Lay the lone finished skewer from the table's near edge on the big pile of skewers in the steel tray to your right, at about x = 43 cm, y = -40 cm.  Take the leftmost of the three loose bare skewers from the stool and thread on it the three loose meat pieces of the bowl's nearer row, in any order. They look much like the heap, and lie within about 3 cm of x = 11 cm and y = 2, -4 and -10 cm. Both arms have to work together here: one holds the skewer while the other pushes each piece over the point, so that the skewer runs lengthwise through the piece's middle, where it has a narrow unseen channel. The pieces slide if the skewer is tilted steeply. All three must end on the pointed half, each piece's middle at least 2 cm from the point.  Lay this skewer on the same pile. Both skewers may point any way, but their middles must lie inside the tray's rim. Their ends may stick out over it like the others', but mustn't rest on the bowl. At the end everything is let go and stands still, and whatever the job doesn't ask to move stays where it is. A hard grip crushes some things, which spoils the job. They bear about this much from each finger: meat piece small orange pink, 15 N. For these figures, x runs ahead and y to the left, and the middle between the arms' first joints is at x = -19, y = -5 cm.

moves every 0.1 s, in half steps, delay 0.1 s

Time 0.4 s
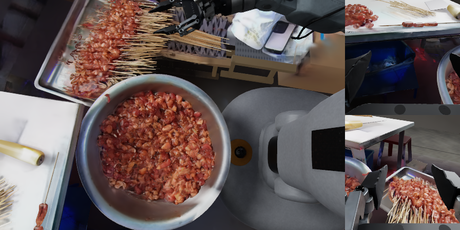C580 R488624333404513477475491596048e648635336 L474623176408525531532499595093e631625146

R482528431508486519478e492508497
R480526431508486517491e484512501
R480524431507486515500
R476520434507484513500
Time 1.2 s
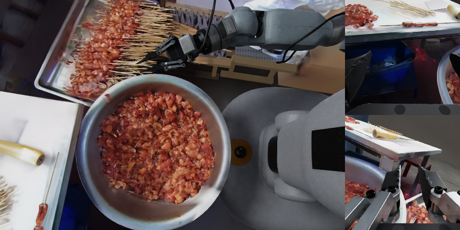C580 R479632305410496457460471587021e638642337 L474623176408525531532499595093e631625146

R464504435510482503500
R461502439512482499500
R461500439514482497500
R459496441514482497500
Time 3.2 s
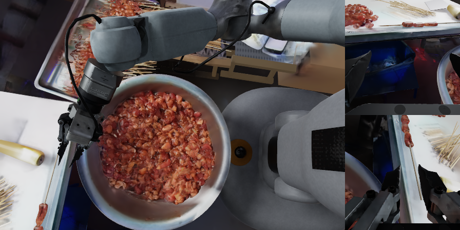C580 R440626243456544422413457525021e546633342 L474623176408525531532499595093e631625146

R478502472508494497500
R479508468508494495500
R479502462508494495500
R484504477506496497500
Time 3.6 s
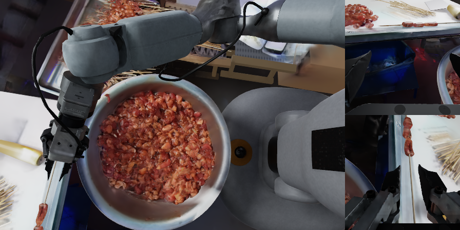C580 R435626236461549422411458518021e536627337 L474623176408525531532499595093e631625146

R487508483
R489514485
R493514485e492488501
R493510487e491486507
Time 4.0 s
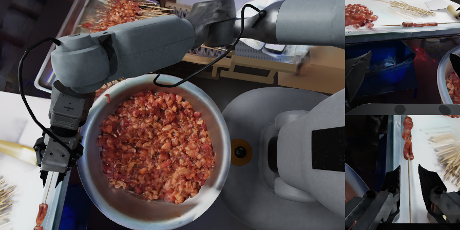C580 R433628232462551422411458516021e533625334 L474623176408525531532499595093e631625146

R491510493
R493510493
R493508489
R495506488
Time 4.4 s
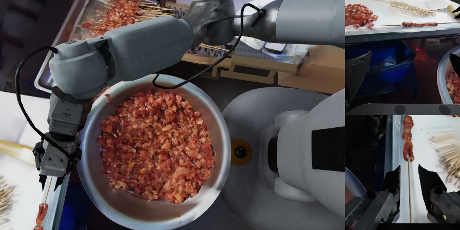C580 R431630230462551423411458516021e532624334 L474623176408525531532499595093e631625146

R497504494
Re497490506
Re497490506
R498502504
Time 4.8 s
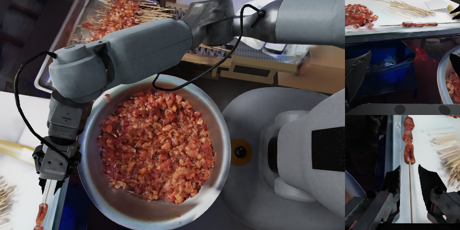C580 R431630229462551422410458516021e531623333 L474623176408525531532499595093e631625146

hold
hold
R496504498500500498490
R492508497500500498490
R493510491500498500493
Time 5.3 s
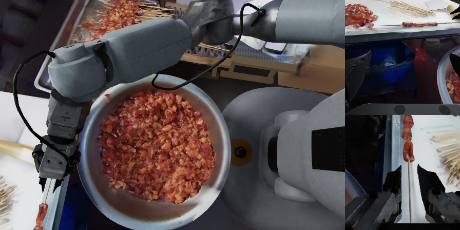C580 R430631229462551423410459516016e531623334 L474623176408525531532499595093e631625146

R495512488
R493512491
R493510491e494490504
R493510491e493486507
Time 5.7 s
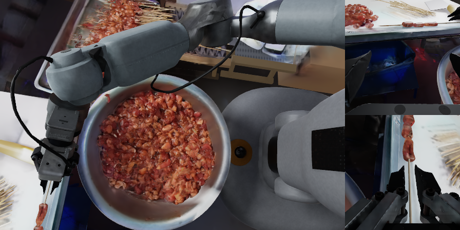C580 R429633228463551422410459516012e530623332 L474623176408525531532499595093e631625146

R494512495
R494512499
R496510498
R496508496
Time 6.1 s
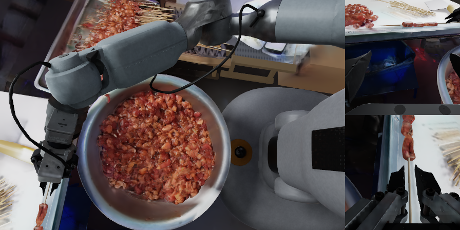C580 R427635227463551423410459516012e529621333 L474623176408525531532499595093e631625146

R496508496
R496510498e497490508
R496510498e497488510
R494510503
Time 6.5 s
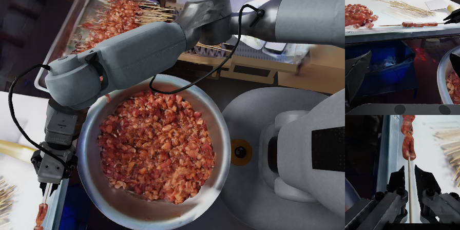C580 R427637226463551422410459515012e529620333 L474623176408525531532499595093e631625146

R496510502
R496508500
R496510500
R500500500
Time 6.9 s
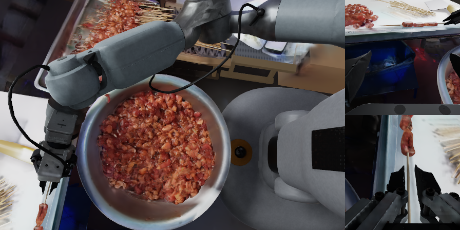C580 R426638227463551422411458515012e528620333 L474623176408525531532499595093e631625146

R500500500
hold
hold
hold
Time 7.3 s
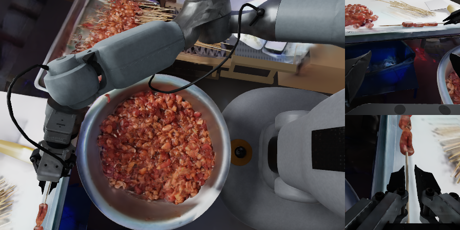C580 R425638227463551422410458516011e528620333 L474623176408525531532499595093e631625146

R500502498500500502495
R500504498500500500495
R502502498500498500490
R500500498498500500494
hold
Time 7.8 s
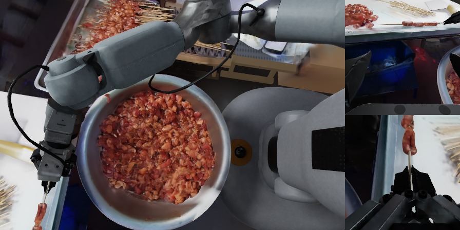C580 R425639227463551422410458515003e528620333 L474623176408525531532499595093e631625146

hold
hold
R502480500501500510498
R504460500502500518498
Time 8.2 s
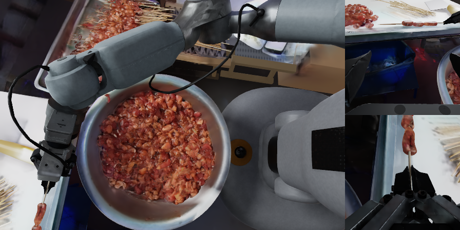C580 R425638227462550422411457516003e529620334 L474623176408525531532499595093e631625146

R506462503504500528498
R506472505505500534498e521506534
R510482503505500534498e525508534
R510482503507500536498
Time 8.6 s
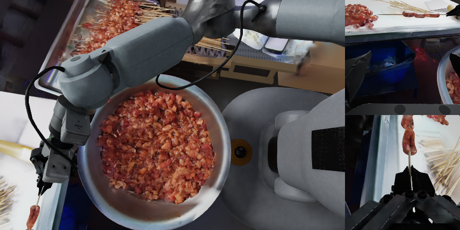C580 R425631228452543424422440515003e532621338 L474623176408525531532499595093e631625146

R512480501505498536498
R512482501505498534498
R510484503505500534498
R512482503505500536498
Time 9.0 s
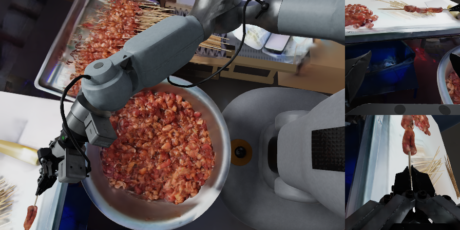C580 R427627228442532426440421512003e537623343 L474623176408525531532499595093e631625146

R514482503505500536498
R512480501505500538498
R510490499504500522498
R506504499
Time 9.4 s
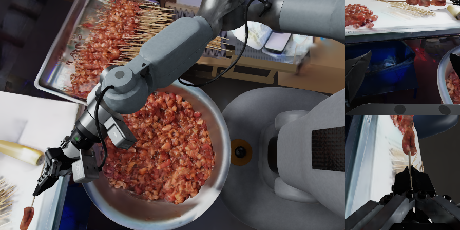C580 R428622228435519427462408510003e541625347 L474623176408525531532499595093e631625146

R500500504
R498500504
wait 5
R514498527500512504498 L508506519494514499488
R527496552503524510498 L515514539486528499488
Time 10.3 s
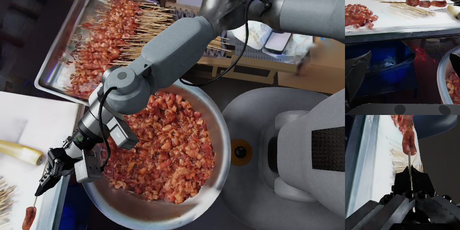C580 R429622230433519428464407510003e542626348 L474623177409526533534499594092e631624145

R541498555505526512498 L515518539482534500490
R544494550503526512498 L515520539484534497500e479444442
R544496548503524510498 L515518537484532497500e473446444
R542498551503524510498 L517520539482532498500
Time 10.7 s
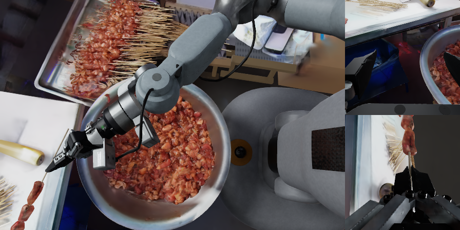C580 R434621243418514445474404513003e552629354 L478626186420531551556509582081e627616135

R539498553501526508498e553530508 L517520539482532498500
R539504553501524506498e558538499 L517518539484534497500
R535504555496522504498 L515518539484534499500
R531506560494522503498 L515518539482532500500
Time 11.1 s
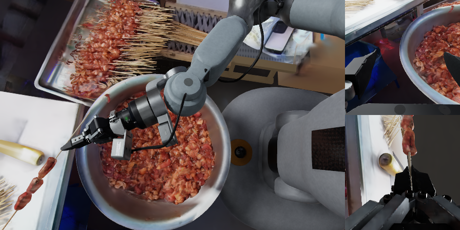C580 R441621255408510461483403515003e562634356 L482629195435539565575518564081e619607126

R529510562494520501497 L516518541484532497500
R527510560492518501497e573542484 L516516543484534497500
R523512562490518499497e580550471 L516518541484534497500
R523520562486518495497 L516518541484534499500
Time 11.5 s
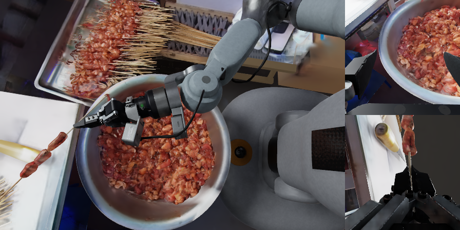C580 R446623268403507475487403522003e574639356 L485632205453548574588523541081e606599118

R520516565486518495497 L516518541482534500500
R520518565486516495497e572530474 L518518541482534498500
R520518567486514495497e579534465 L518518541484534497500
R520522565483514493497 L518520541484534497500
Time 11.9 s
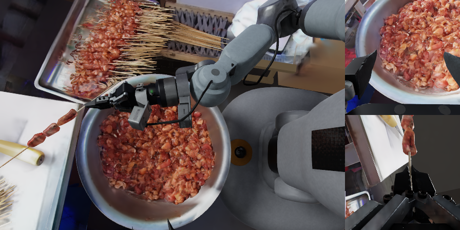C580 R450626281401508486488406532003e587645352 L489636214472558577595526515081e589585113

R516520565483514493497 L518520541482534500500
R516520565481514494497e565522458 L515518539482532500500
R516522567481512494497e570526446 L517518539484532497500
R516526567481512492497 L517520539484534497500
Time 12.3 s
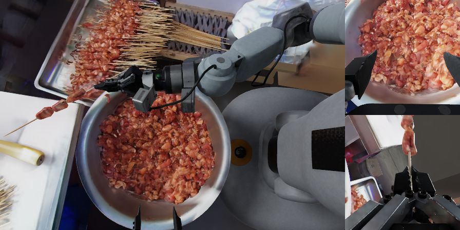C580 R453630294401511494487411545003e600649346 L493639223492567574596526488081e568566114

R512526567481512492497 L515520539482534498500
R511526563481510492497e547514458 L514518541482534500500
R512528565483510491497e546514450 L516516541484534499500
R514530567483510491497 L518516541484534497500
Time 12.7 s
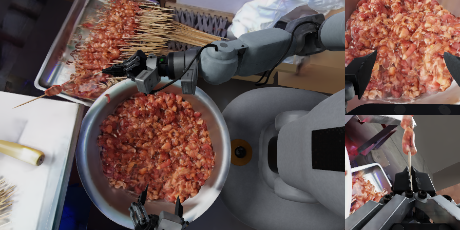C580 R456636307402517499485419557003e610652339 L497642232510576565590521461081e547550124

R511532563483508491497 L516516541484534497500
R509534563485508491497e524506472 L514516541484534499500
R507540564485506489497e520506472 L514516541484532499500
R507544562485504487497 L514516543484534499500
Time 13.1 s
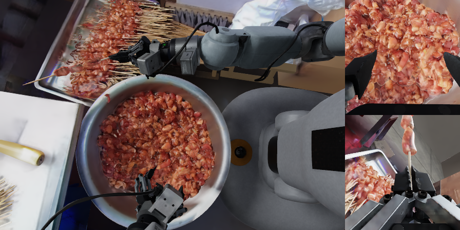C580 R458642320403523501483427566003e616652335 L501646240526582550577514438081e530542139

R505546562487502487497 L514516543484534499500
R503548560489500489497 L512516543484534499500
R501552558491498487497e500498504 L514514543484534499500
R499558554491496485497e495498508 L512514545484534499500
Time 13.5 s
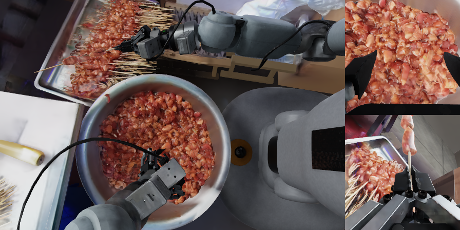C580 R458650331405532498477435573003e617652335 L505649249537587532559504419081e517538157

R496554552491494487497 L504508528492520499500
R496558550491492487497 L497502510
R494560551493492487497 L496500498
R494560551493494487497
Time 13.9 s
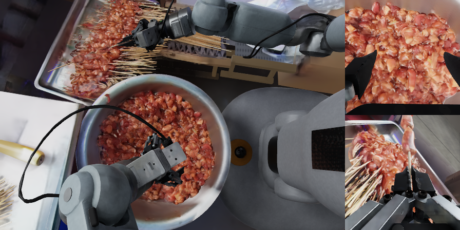C580 R458661339409540490466443575003e615651339 L506651253541589523549500413081e511538168

R496558545493494489497
R497552534495496490497
R498544526497496492497
R499536514
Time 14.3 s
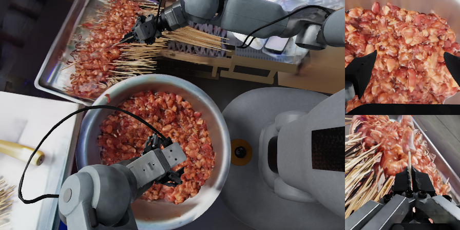C580 R457672347413546484459449576003e612649344 L506651253541588523549500413081e511538168

R501532508
R500528502
R502524500
R502522500498500498497
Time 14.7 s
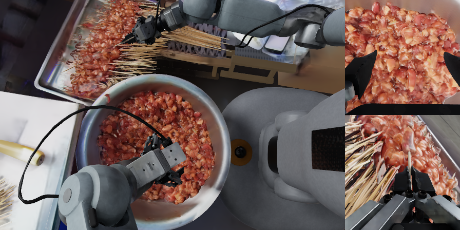C580 R457676348413547484458449575003e611649344 L506651253541588523549500413081e511538168

R502520500
R500520498
R500520498
R500514498
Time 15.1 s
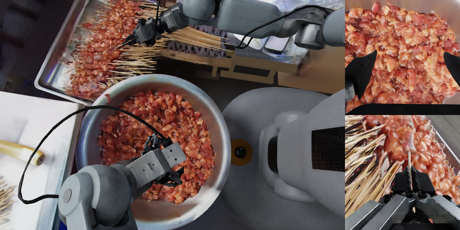C580 R457680348414548483458450575003e611649344 L506651253541588523549500413081e511538168

R500508500
hold
hold
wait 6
R500500500500500500514
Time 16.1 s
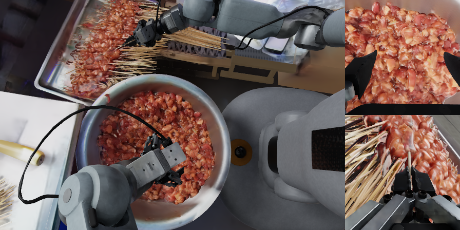C580 R457681348414548483458450576003e611649343 L506651253541588523549500413081e511538168

R500500500500500500511
R500500500500500500509
hold
hold
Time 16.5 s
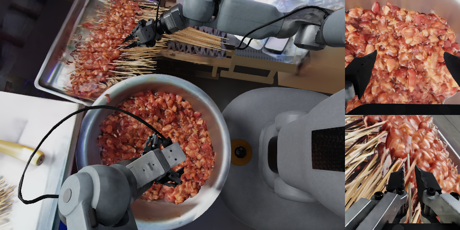C580 R457681348414548483458450576013e611649343 L506651253541588523549500413081e511538168

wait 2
R520466502
R539432505498502500500
R554436503494504503506
R562460497490506505506
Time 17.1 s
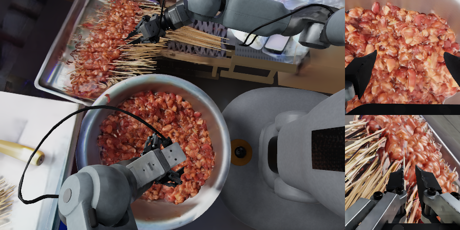C580 R462674349414547483458452577014e616648343 L506651253541588523549500413081e511538168

R572488494488510503505
R572494494486512503500
R574502496486512503500
R572504498486512503500
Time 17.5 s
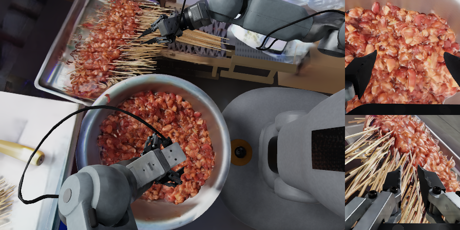C580 R476671348411544485465458584019e630647335 L506651253541588523549500413081e511538168

R572510502486516499500
R571512506486518499500
R571516508488518497500e567466464
R571520510488518495500e566458476
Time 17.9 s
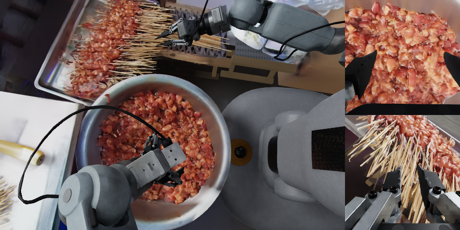C580 R490673348410542491476468591019e643644324 L506651253541588523549500413081e511538168

R569524510487518493500
R567524514487520493500
R568524516487520491500e550458480
R568526518487520491500e552450494
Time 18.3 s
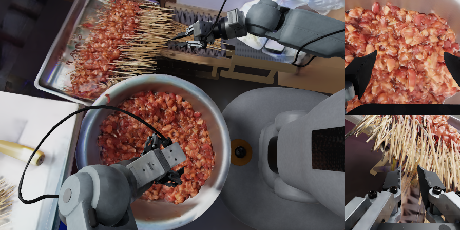C580 R503678351411545499488478597019e654637316 L506651253541588523549500413081e511538168

R565532514489520489500
R563532515489520489500
R562528517487520491500e538456495
R564530521487522491500e541448509
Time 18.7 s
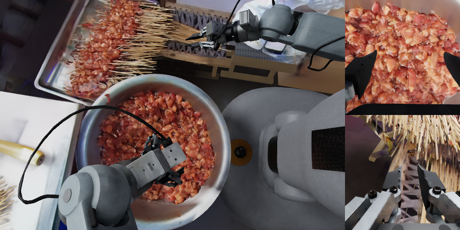C580 R516684355414551508502487599019e662629312 L506651253541588523549500413081e511538168

R565534514489518489500
R557530511489518489500
R539518513493514493500e521466514
R529510510496510496500e521460534
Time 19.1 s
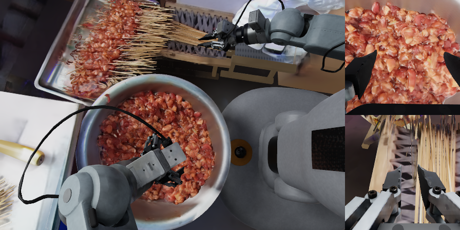C580 R528691358420558516516495599019e668622310 L506651253541588523549500413081e511538168

R530514503496506494500
R528514504494506495500
R523510506496508496500e512474521
R519508506498506496500e513470533
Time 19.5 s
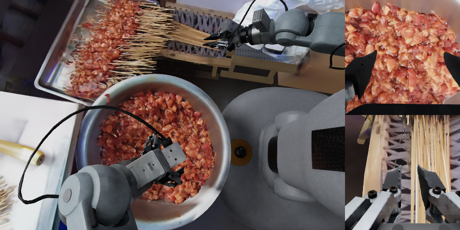C580 R533693360422560518522498598019e671617314 L506651253541588523549500413081e511538168

R516510499498502496500
R514506501498504498500
R514506503498504498500e506480522
R514506503496504498500e507476532
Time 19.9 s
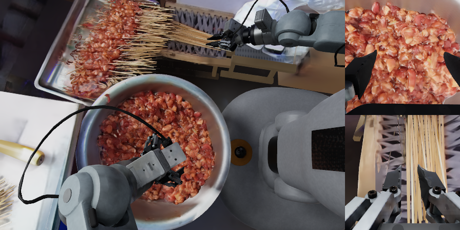C580 R536695361424562520526500597019e672613317 L506651253541588523549500413081e511538168

R512506501
R508506501
R504502500
R500500500
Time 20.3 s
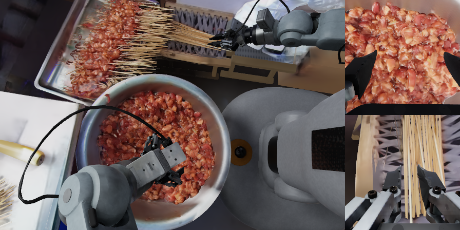C580 R538696362425563520527501596019e673611320 L506651253541588523549500413081e511538168

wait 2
R496506500500500498493
R494510503500500498493
R492512503500500500494
R494514503e494498529
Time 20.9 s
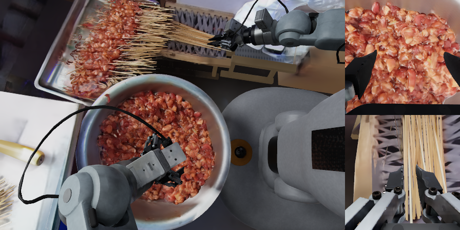C580 R538697362425563520527501596014e673611321 L506651253541588523549500413081e511538168

R494514503e493496533
R494516503
R494516503
R492512505
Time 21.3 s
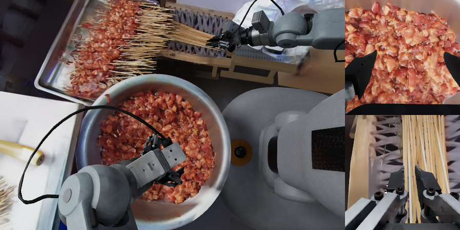C580 R536700362425563520527501596012e671612325 L506651253541588523549500413081e511538168

R492512505
R492514505
R494512503
R498510502e495500514
